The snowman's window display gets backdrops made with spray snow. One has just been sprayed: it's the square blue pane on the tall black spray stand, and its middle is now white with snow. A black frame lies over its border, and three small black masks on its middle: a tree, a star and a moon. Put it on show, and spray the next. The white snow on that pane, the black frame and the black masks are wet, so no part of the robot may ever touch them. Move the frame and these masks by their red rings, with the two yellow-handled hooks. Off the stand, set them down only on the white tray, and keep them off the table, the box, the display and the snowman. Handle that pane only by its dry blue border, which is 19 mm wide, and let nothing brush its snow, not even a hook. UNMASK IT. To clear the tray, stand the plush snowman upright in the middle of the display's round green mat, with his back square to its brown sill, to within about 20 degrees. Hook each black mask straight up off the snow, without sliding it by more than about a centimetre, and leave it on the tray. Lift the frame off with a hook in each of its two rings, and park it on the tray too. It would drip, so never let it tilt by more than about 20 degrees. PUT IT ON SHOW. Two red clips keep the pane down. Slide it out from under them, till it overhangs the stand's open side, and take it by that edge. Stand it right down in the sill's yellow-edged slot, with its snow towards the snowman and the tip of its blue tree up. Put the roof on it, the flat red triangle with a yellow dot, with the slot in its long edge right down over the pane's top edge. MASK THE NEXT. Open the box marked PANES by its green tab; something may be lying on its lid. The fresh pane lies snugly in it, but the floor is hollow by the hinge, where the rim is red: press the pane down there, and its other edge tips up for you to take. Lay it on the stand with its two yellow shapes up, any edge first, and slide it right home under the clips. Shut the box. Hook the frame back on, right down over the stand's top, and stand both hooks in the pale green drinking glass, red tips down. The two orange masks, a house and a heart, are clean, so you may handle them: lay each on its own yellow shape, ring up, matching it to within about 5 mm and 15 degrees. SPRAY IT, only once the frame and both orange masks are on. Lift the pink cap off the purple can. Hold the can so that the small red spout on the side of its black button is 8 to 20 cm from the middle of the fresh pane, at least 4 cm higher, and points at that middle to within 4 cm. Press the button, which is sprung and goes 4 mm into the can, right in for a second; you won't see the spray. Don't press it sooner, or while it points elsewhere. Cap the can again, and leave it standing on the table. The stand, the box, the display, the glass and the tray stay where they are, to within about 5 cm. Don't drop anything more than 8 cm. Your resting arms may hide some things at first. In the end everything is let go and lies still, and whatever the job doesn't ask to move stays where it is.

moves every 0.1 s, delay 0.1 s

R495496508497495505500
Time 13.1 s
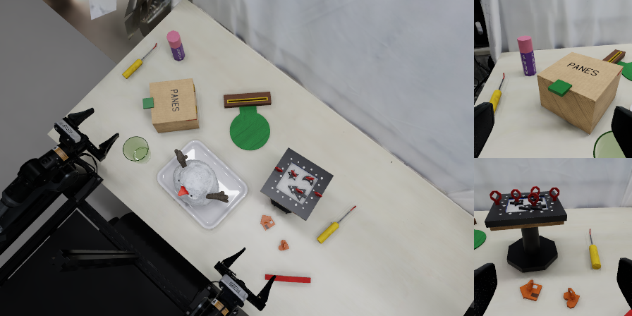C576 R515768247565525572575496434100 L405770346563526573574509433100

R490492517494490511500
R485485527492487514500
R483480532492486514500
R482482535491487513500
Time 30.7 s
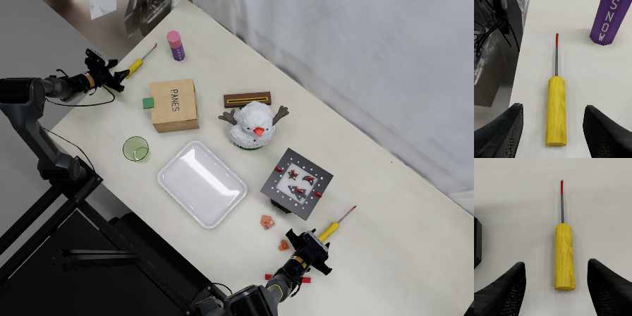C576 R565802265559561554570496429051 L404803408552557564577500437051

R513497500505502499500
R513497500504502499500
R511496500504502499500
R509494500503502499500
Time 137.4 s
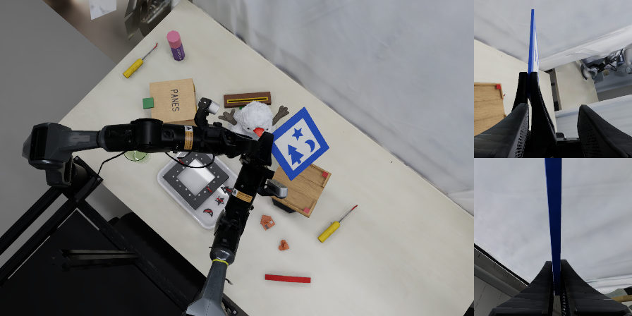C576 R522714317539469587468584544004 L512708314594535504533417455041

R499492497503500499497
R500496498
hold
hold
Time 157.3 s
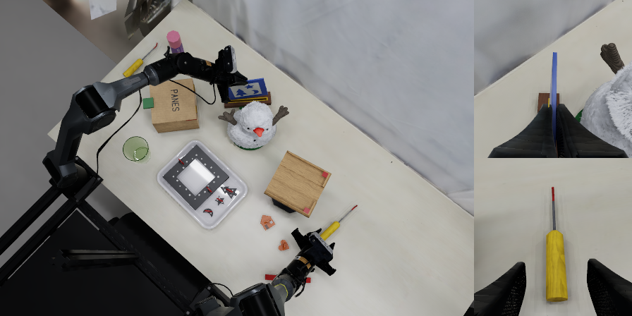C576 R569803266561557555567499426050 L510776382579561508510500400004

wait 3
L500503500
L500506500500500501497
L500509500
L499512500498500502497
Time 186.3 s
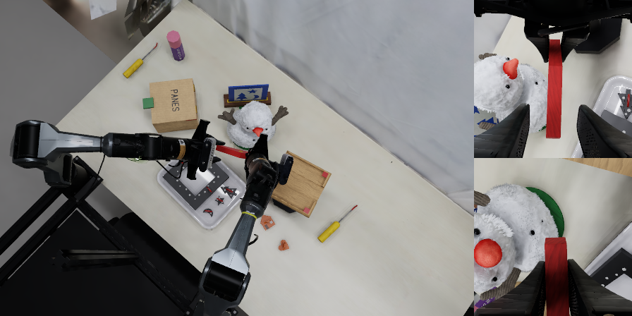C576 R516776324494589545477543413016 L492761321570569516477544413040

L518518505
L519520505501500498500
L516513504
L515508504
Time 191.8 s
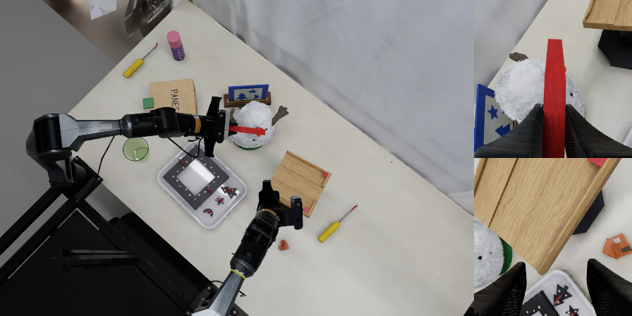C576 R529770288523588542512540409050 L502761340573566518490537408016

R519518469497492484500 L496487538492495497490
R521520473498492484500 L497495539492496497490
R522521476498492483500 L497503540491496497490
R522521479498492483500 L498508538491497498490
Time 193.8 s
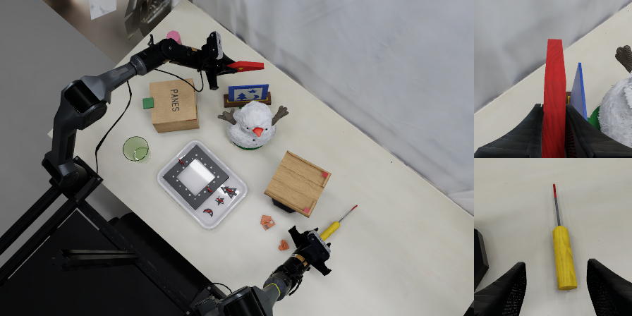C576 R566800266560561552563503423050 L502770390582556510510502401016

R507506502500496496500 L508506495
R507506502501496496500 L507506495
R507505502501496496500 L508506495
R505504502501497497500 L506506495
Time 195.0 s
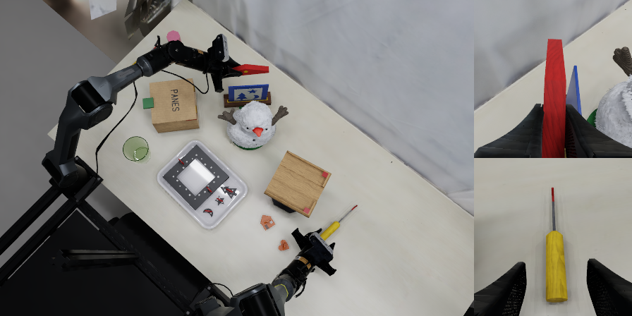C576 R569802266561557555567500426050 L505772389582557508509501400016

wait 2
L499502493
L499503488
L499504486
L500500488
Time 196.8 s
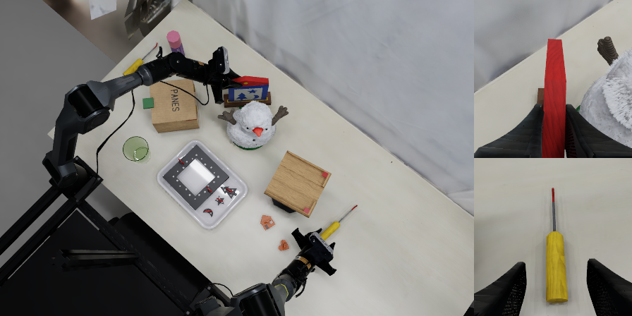C576 R569802266561557555567500426050 L505776381581559507508500400016

hold
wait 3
L500502500
L500505500
L500507500
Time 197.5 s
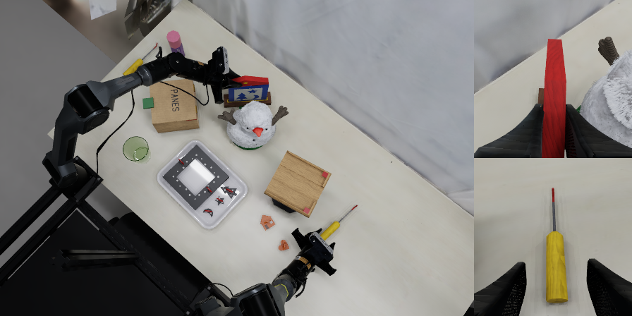C576 R569802266561557555567500426050 L505776381581558507509501400016

L500508500
L501509501
L502511501
L505512501500500502490
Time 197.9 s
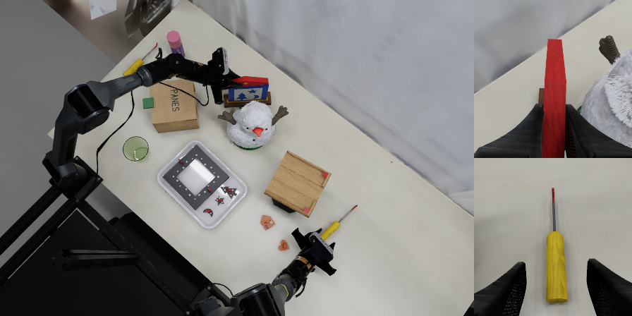C576 R569802266561557555567500426050 L505777381581557508509501400016

L507512500499500503490
L509510500499500504490
L508509499499500504490
L505511498499500505490
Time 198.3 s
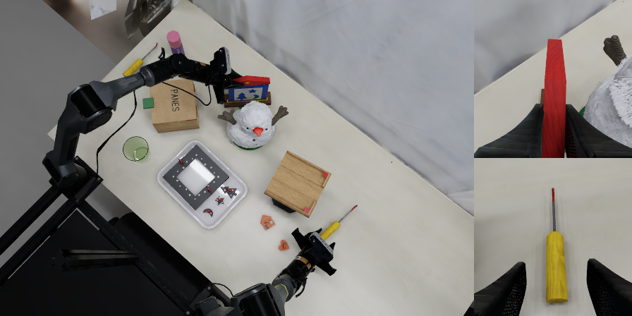C576 R569802266561557555567500426050 L507778382580559509510502401016

L503512497499501507490
L502513497498501507490
L501513496498502507490
L500512495498502505490
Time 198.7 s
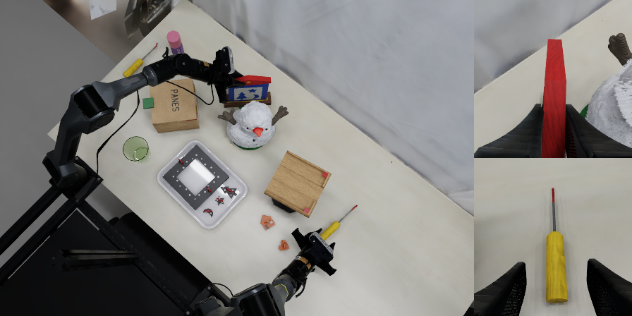C576 R569802266561557555567500426050 L508778383577563509510502401016

L500512496499501504490
L500511497499501503490
L500511497499501503490
L500511497499501503490
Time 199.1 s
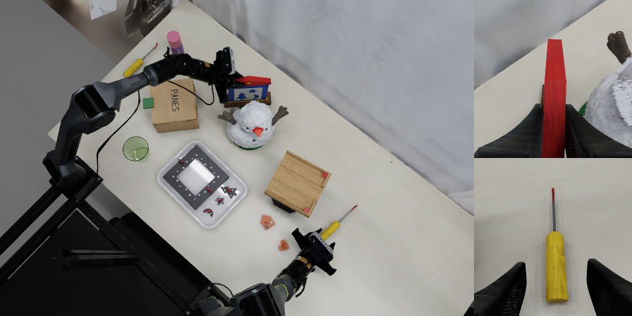C576 R569802266561557555567500426050 L508778382577564509510502401016

L500511497499501503490
L500510497498501502490
L500510497
L500509498
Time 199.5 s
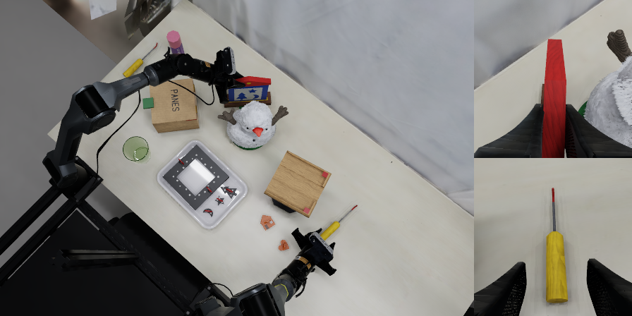C576 R569802266561557555567500426050 L508778382576564509510502401016

L500509498
L500509498
L498504500499500500490
L497499501499500498490
L497495500499500496490
L496491500499500495490
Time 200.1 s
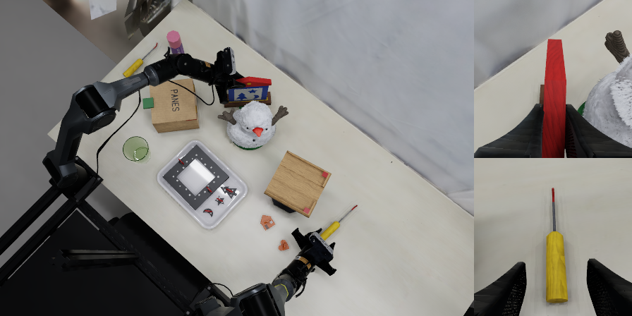C576 R569802266561557555567500426050 L508778382577563508509502400016

L496487501500499495490
L496483503501499494490
L496484505502498495490
L497484507502498496490
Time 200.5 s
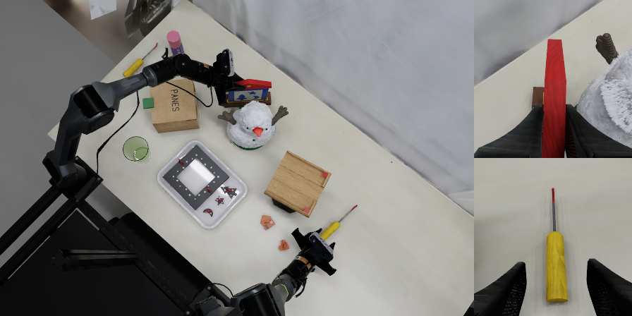C576 R569802266561557555567500426050 L508778380579561505507499400016

L497484508502497497490
L497484508502498497490
L497484508502498497490
L497484508502498497490
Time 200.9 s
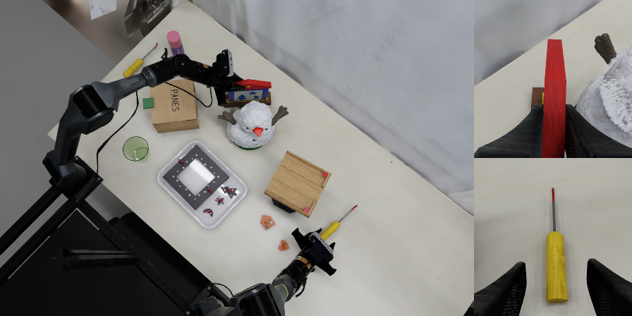C576 R569802266561557555567500426050 L507778380579561505507499400016

L498486506502498497490
L500489504502499498490
L501494502
L501498501
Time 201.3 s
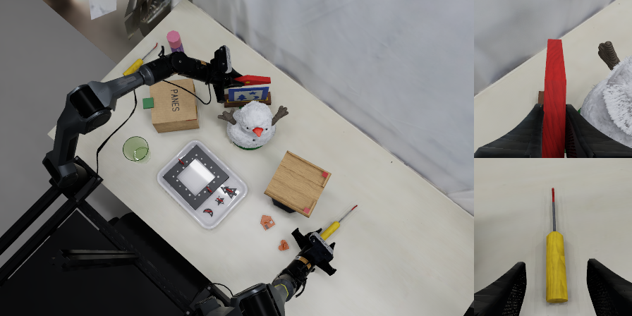C576 R569802266561557555567500426050 L507775381580559507509501400016

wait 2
L498498506
L497498511
L496498513
L497501509
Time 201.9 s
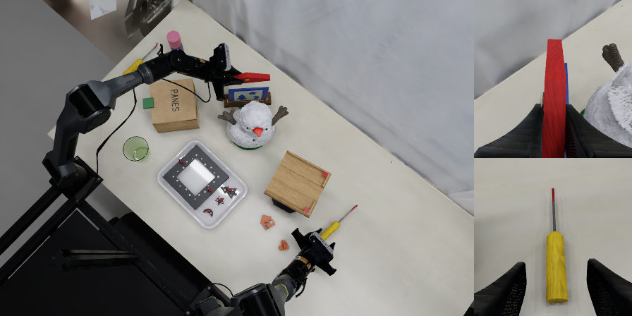C576 R569802266561557555567500426050 L506773385581558509510501401016

L498505505
L498506504
L498506505
L497505506
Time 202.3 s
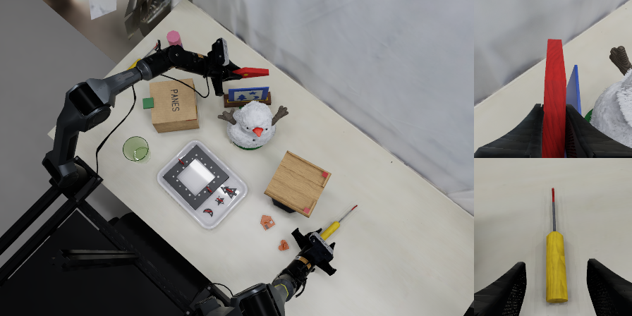C576 R569802266561557555567500426050 L505772387581558509511501401016

L497505506
L498505504
L499506501
L500506499
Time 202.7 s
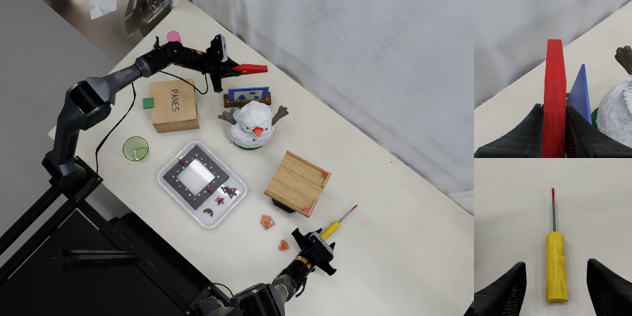C576 R569802266561557555567500426050 L504772389581558509511501401016

L501506498
L501506498
L500506498
L500505498
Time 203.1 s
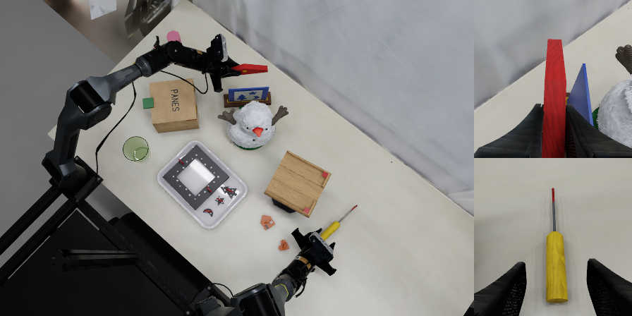C576 R569802266561557555567500426050 L504773389581558509510501400016

L500503498
hold
hold
hold
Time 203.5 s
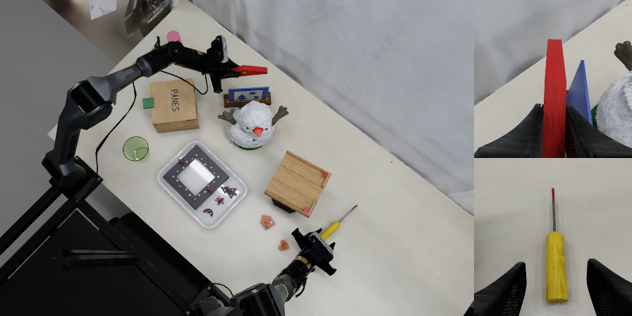C576 R569802266561557555567500426050 L504774389581559508509501400016

L501500491
L502500484
L502500482499500500490
L503498481
L503497484
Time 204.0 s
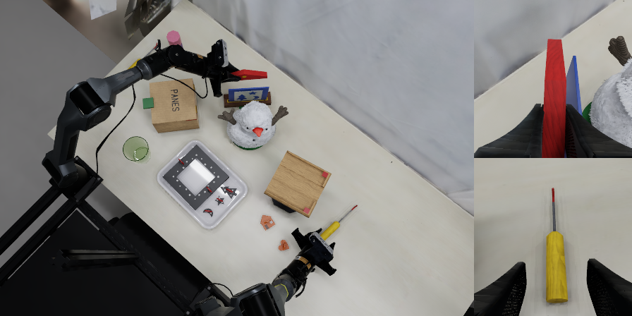C576 R569802266561557555567500426050 L505775385580560506508501400016

L502497487
L501497489
L501497491
L501499493
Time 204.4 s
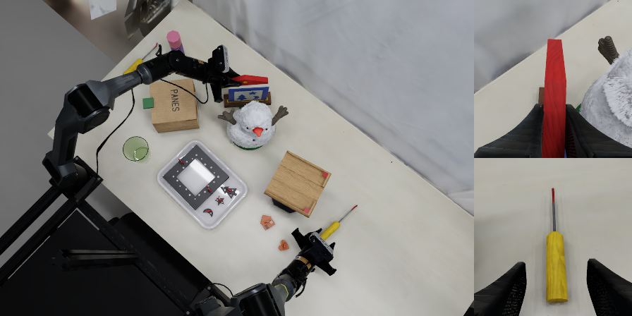C576 R569802266561557555567500426050 L505775381580560506508501400016

L501501493
L501502494
L500500495
L500498497
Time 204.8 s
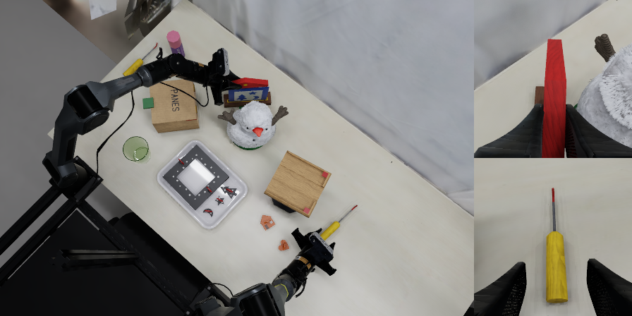C576 R569802266561557555567500426050 L505776380580559506508501400016

L500497498
L500497498
L500497498
L500497498
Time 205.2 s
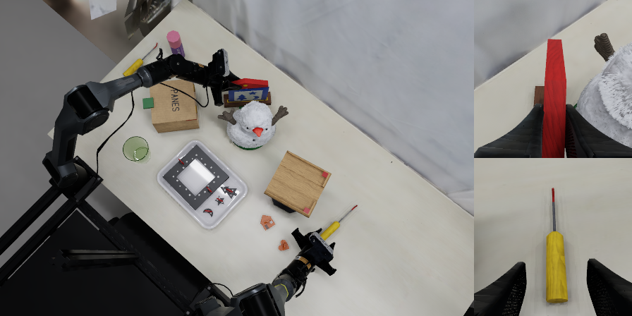C576 R569802266561557555567500426050 L505776379580559507508501400016

L501497498
L500498499
hold
hold
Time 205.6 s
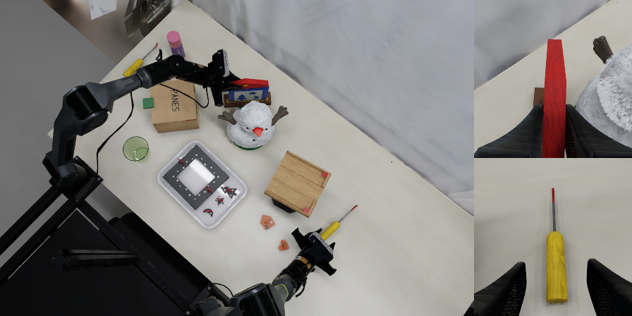C576 R569802266561557555567500426050 L505776379581559507509501400016

hold
hold
L500503500
L500505500
L500507500
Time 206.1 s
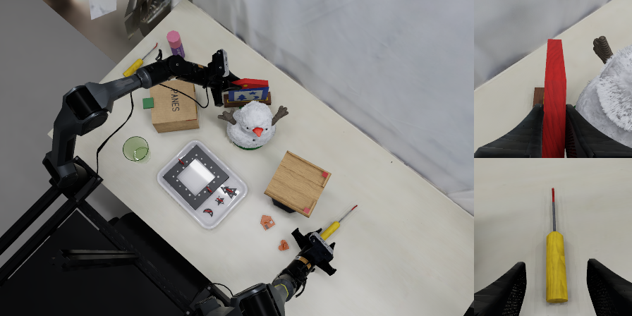C576 R569802266561557555567500426050 L505776379581559508509500400016

L501509500
L502510500
L503512500
L505513500
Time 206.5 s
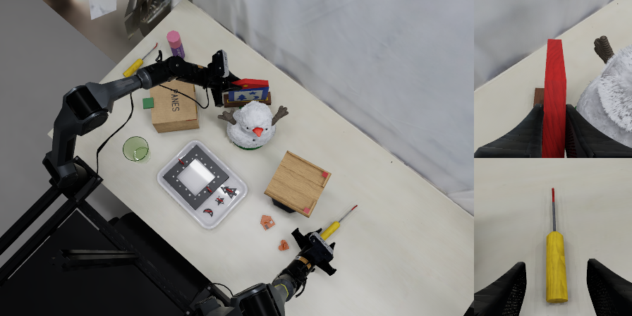C576 R569802266561557555567500426050 L505776379581558508509501400016

L507512500499501503490
L508510501499501504490
L507505501499500503490
L504505500499501504490
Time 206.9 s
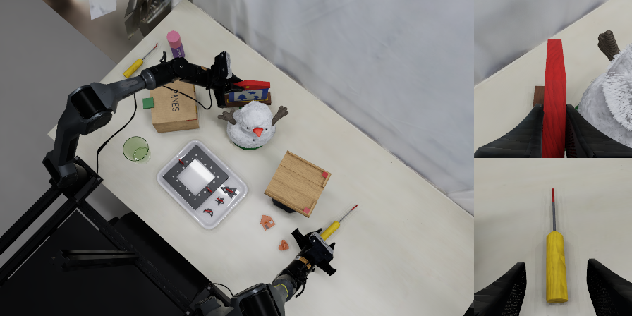C576 R569802266561557555567500426050 L507779380580560508510501400016

L503506499499501506490
L502507499499501506490
L500507499499501506490
L500506499500501504490
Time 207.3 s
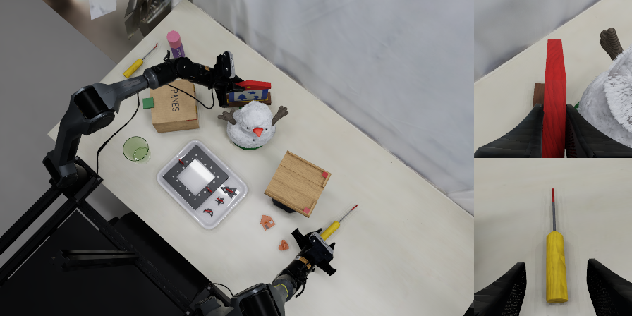C576 R569802266561557555567500426050 L508780379577564508510500400016

L500505499
L501504499
L501504500
L500503500
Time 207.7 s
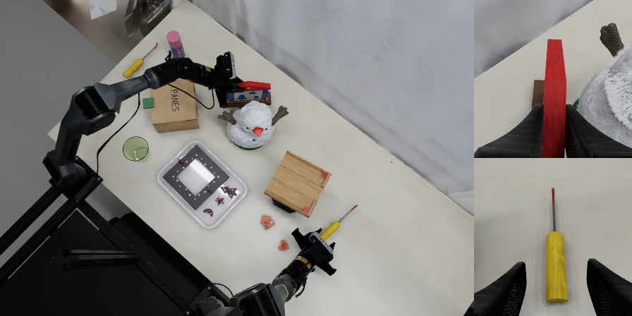C576 R569802266561557555567500426050 L508781379575565507509501400016

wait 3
L500501500
L500502500
L500503500
L500504500
L500504500
L500503500
L500504500
L500503500
L500504500
L500503500
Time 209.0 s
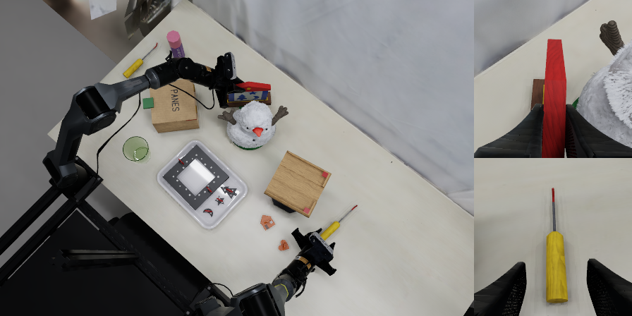C576 R569802266561557555567500426050 L508781379575565507509501400016

L500503501
L500503501
L500503501
L499503500
L499503500
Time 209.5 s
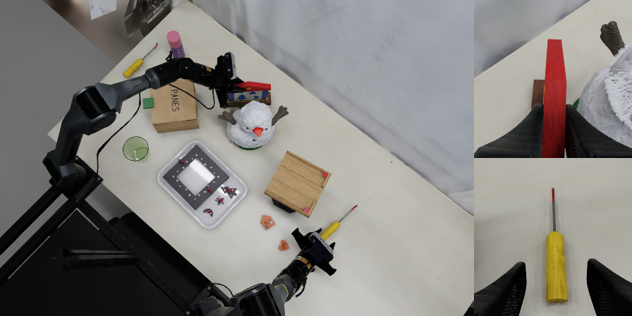C576 R569802266561557555567500426050 L508781379576565507509501400016

L499502500
L499502500
L499502500
L499502500
L499502500
L499502500
L499502500
L500502499
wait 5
L500500500499500500530
L500499500499500500530
L499496500500500500522
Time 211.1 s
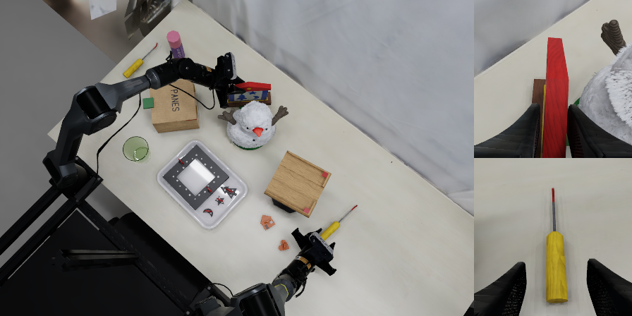C576 R569802266561557555567500426050 L508783379575566507509500400032

L500488502
L490477502501500497500
L480469501501500497500
L471463499502501497516
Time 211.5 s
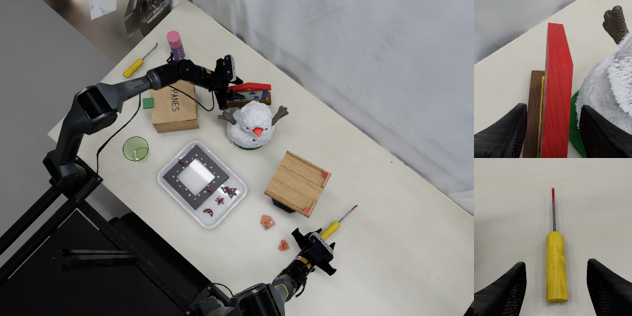C576 R569802266561557555567500426050 L505785378573568506509498400044

L467458501503501497516
L463464501503501498507
L460472500503502500500
L458478499503502502500
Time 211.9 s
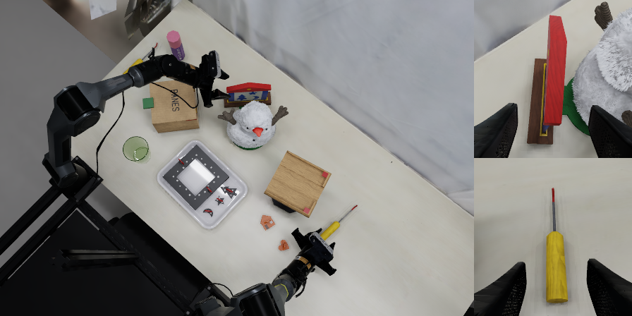C576 R569802266561557555567500426050 L492778378572569506509500400060

L469481499503502501500
L469485498502502501500
L465490497502502502500
L459493496501502503500
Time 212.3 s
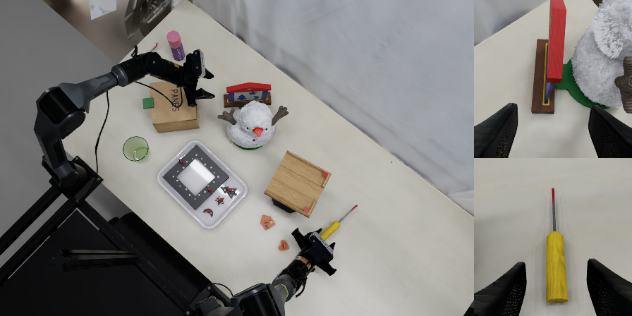C576 R569802266561557555567500426050 L481777377569572505508499400060

L469491498501502502500
L469492498501502501500
L465493497502501501500
L459494495501501502500
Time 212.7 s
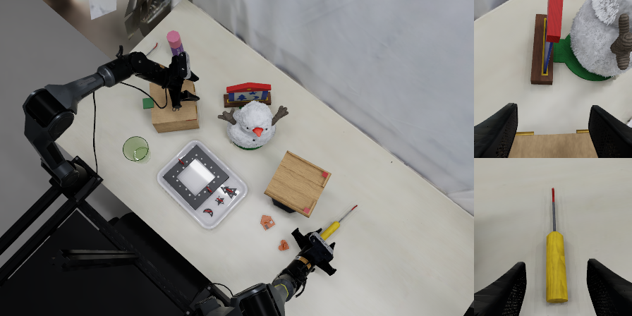C576 R569802266561557555567500426050 L469780376566575504508498400060

L469492497
L470491497502501500500
L466492497503501501500
L460493495502500501500
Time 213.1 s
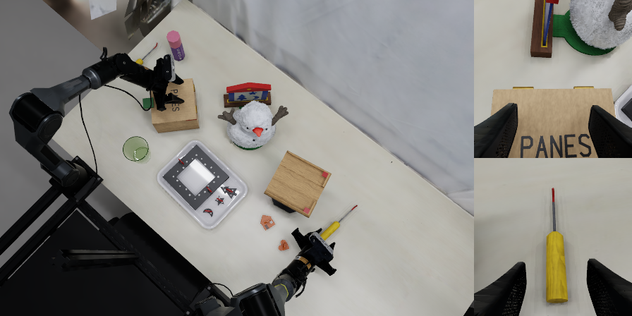C576 R569802266561557555567500426050 L458781375564577503509497400060

L469492498
L469494497503500501500
L466496497503500502500
L461497495503500503500
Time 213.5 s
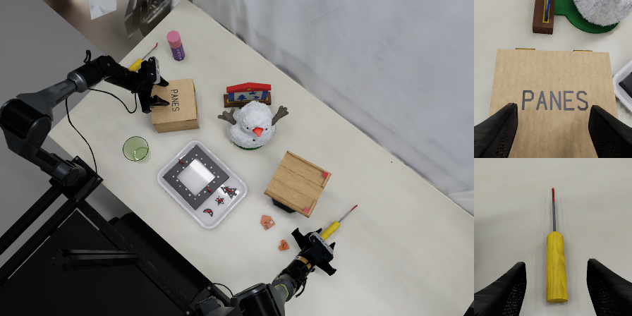C576 R569802266561557555567500426050 L447782373561579504511497401060

L468496497503500502500
L473495497503500501500
L477494497503500501500
L479494497503500501500
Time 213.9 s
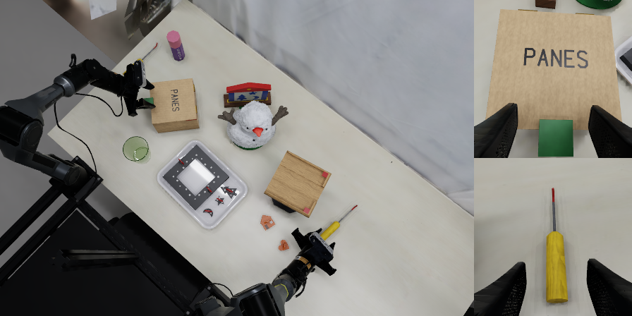C576 R569802266561557555567500426050 L435784371558581506513497401060

L482493498503500501500
L485493498503500500500
L488492499503500500500
L490492499503501500500
